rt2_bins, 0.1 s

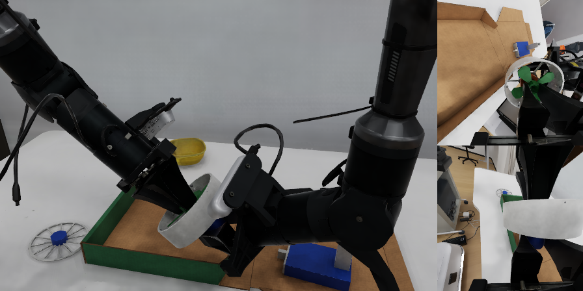R 222 14 104, 34 79 -51, 94 -24 26, 34. L 221 58 145, 2 -74 -68, -36 -64 68, 22. Camera -167 -73 435, 88 18 -45, 20 -98 0

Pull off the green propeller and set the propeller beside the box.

0 128 128 128 128 128 128 255 129 129 128 128 128 129 255
